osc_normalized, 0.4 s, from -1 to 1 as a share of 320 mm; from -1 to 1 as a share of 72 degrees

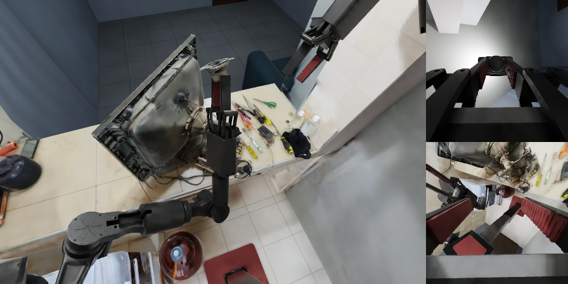R 531 -196 544, -13 55 -82, 19 -80 -57, 86. L 535 5 580, 63 -20 75, 77 21 -60, 33. Camera 228 127 864, 49 -16 -86, -32 -95 0

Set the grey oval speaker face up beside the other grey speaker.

[0.000, 0.000, 0.000, 0.000, 0.000, 0.000, -1.00, -0.085, -0.361, -0.233, 0.434, -0.258, -0.168, 0.40]
